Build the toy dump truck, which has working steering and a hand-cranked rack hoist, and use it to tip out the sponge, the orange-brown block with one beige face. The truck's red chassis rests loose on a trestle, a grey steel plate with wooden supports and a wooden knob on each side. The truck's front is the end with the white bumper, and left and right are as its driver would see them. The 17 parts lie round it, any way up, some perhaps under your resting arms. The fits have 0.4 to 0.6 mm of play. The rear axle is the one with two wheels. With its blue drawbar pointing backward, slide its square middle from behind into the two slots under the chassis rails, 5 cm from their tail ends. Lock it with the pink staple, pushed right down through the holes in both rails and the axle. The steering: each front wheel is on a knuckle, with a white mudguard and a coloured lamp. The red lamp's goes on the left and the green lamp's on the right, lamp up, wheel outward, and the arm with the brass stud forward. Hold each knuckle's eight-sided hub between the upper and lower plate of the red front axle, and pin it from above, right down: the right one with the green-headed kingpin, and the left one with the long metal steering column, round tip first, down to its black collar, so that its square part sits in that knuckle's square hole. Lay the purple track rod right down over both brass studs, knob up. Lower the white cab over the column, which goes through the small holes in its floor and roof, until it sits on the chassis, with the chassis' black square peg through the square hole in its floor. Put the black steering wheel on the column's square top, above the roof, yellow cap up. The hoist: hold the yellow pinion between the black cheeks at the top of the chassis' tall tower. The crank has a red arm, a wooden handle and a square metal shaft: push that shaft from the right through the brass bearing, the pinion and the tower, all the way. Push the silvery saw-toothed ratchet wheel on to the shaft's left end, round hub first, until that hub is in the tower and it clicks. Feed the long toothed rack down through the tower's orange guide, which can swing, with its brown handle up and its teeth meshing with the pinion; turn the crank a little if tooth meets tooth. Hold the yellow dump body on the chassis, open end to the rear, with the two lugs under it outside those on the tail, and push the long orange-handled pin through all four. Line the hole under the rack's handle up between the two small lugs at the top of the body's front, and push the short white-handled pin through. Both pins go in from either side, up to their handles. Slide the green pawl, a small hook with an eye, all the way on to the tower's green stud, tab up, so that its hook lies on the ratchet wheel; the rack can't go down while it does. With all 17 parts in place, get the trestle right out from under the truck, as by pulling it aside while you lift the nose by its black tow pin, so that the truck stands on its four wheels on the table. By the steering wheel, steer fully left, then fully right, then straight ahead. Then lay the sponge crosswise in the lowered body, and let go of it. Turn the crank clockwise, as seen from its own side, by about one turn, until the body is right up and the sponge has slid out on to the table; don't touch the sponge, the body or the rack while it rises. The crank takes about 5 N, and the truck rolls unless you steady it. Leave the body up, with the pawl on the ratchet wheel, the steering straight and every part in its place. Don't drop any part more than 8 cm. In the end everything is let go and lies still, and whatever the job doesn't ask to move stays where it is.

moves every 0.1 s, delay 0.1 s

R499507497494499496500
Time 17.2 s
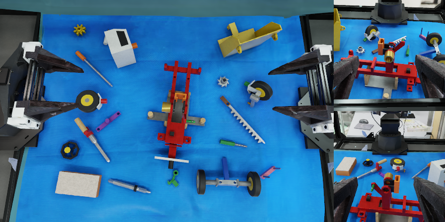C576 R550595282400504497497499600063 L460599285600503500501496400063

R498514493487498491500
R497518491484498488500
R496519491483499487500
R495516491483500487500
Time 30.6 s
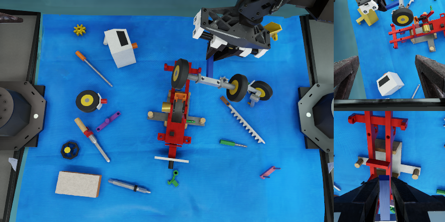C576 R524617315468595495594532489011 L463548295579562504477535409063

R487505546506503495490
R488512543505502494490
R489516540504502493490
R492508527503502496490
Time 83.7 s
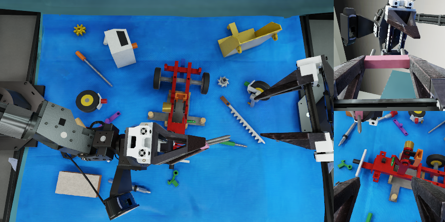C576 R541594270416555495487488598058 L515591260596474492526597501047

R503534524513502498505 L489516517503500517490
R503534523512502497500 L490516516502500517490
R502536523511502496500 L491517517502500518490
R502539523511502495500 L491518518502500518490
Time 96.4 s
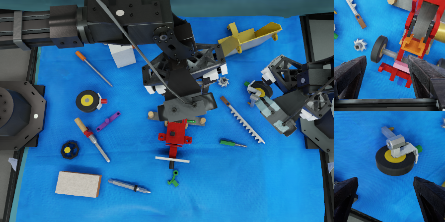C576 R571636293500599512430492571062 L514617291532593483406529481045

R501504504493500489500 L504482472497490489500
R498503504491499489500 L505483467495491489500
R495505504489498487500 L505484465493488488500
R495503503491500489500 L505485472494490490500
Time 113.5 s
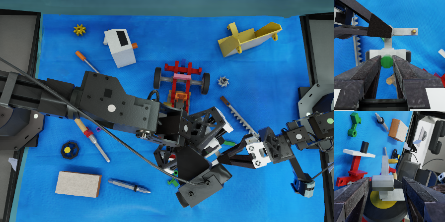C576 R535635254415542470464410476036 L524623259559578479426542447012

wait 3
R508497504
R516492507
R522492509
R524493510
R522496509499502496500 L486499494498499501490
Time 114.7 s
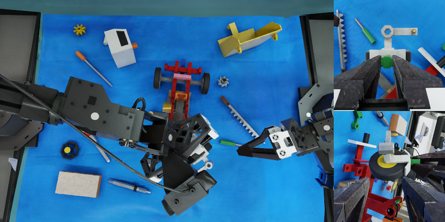C576 R545629258415544471460410481036 L516624254557579478426538444012

R503510502495505489500 L466498490496496502490
R501510501493506488500 L461498489495495502490
R499506500495504492500 L471498490497497501490
R498506500495504492500 L470502493496495502490
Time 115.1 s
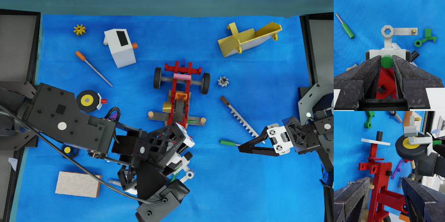C576 R546631259419551473450414489036 L505624249556579476428533439012

R498506500495505490500 L464506496495493503490
R497507501494507489500 L459506495494492503490
R498506501496505492500 L471504496496495502490
R498506500495506491500 L472509503496492503490
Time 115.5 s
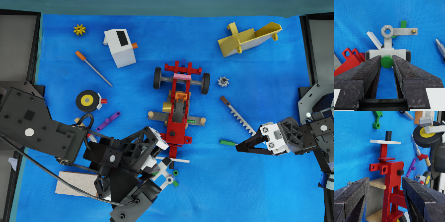C576 R546632259423558474441420498036 L493625247556579475432526431012

R497508501494509488500 L468514509494487504490
R497507501495508489500 L472513510495489503490
R497507502495509488500 L471515509495489503490
R497508503495510487500 L467518511493487504490
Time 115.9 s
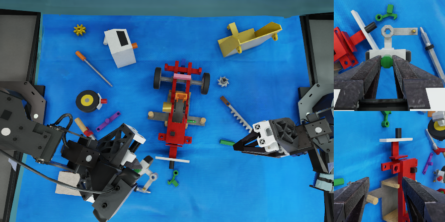C576 R546633259428565476431428510036 L484629248556580477442518421012

R497507502497508490500 L472515510495490504490
R497507502496509489500 L481517517496487504490
R497508502495511486500 L486521526496483505490
R497509501495513484505 L494524534496481506490
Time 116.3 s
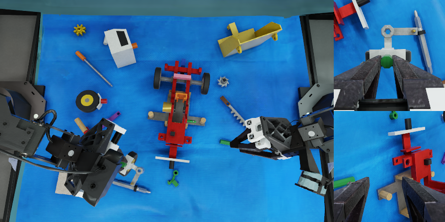C576 R545635260435573481424439523036 L475633251556580479455508411012

R497509501495514484505 L502524541497480506490
R498506501497509489500 L504519532499485504490
R498506501497509490500 L508521531499486505490
R498507501496512488500 L512522533500486506490
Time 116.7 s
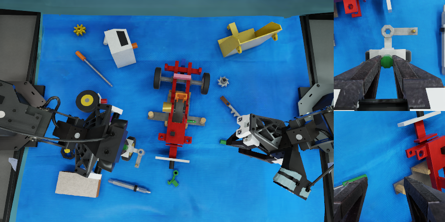C576 R544637260445582485420454538040 L476638261556582487474502403012

R498505501498510490500 L510519529500488505490
R498506501498511490507 L511512521500492503490
R498507502498513488507 L512509514501495502490
R498508503498515486507 L514507511501496502490
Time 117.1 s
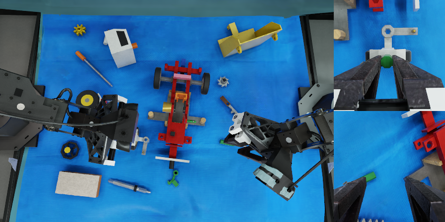C576 R543639260454588490422466552045 L479642268554584492485500401012

R497508503498516485500 L513506508501497501490
R497507502499517485505 L509505507
R497507503500517485500 L504505505
R497507503501517486505 L503504505
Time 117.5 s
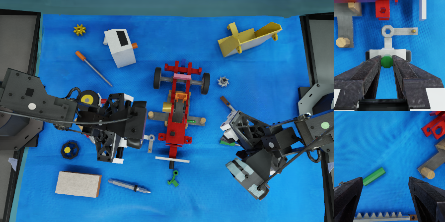C576 R542641260469595495429480568052 L483643269554584493487500401012

R498507504501517486500 L502505506
R498507504502517486505 L501505506
R498507504502517486500 L501505506
R498507504503518487500 L501503504
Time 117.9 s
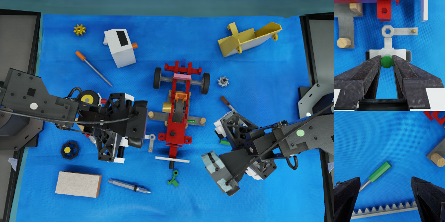C576 R540644261486599502443490582058 L483643270553584494488500401012

R498505503504518487500 L501501502
R498505504505517487500
R498505504505517487500
R498505504506517488500
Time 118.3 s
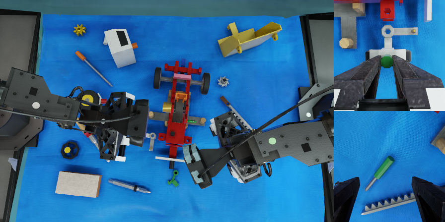C576 R539646261503600508462493592058 L483644271553585495488501401012

R498504504506518488500
R500505504506515489500
R500506505506512491500
R501505504505510493500
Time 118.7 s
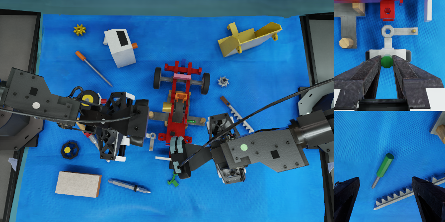C576 R538649262518597513481490598058 L483644271553585495488501401012

R501505504503505496500
R502505503
R502505503
R502502503
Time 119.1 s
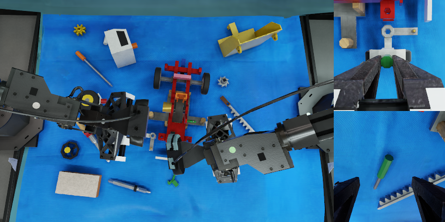C576 R537651263523596515486488598058 L483644271553585495488501401012

R503501503
R504500504
R504500503
R504500503
R503500503
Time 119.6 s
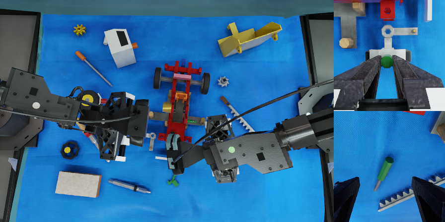C576 R537652263523596515486488598058 L483644271553585495488501401012

R502499502
R501500502
hold
hold
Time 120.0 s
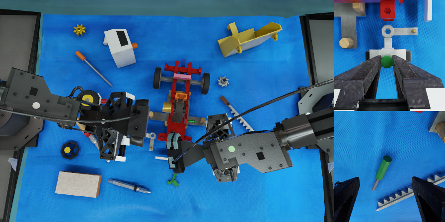C576 R538652263524596515486488598058 L483644271553585495488501401012

R502508502498499500473
R503515503497497500473
R504518504497497501484
R503514502498498501500
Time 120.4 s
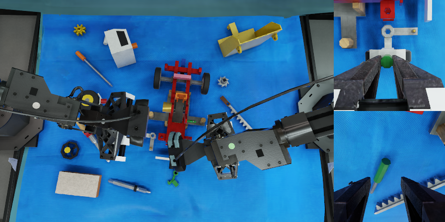C576 R539654264523596514485489598033 L483644271553585495488501401012

R503513501
R502512501
R502512501
R503511501
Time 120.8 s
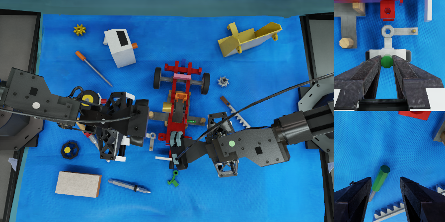C576 R539658265522597513484490598032 L483644271553585495488501401012

R502510500
R503510501
R503510501
R502508501
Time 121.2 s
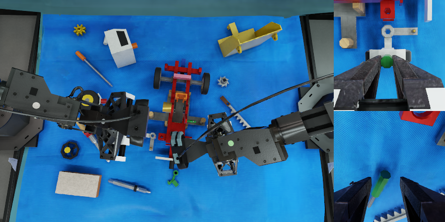C576 R540661265522597513484490598032 L483644271553585495488501401012

R502505500
R501504500
R501503499
R501503499
R501503500
R501502499
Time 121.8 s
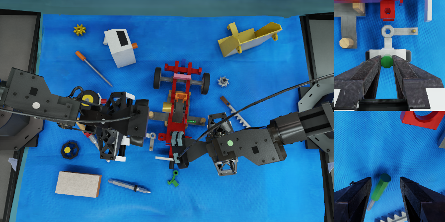C576 R540662266522597513484490598032 L483644271553585495488501401012

hold
hold
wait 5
R500500500500499500468
R500500500500499500468
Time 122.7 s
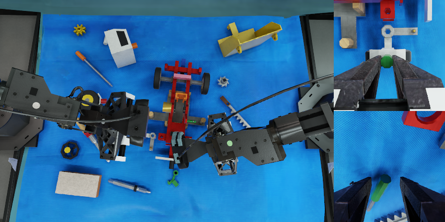C576 R540663266522597513484490598024 L483644271553585495488501401012

R500500500500500500482
R500500500500500500489
R500500500500500500489
R500500500500500500489
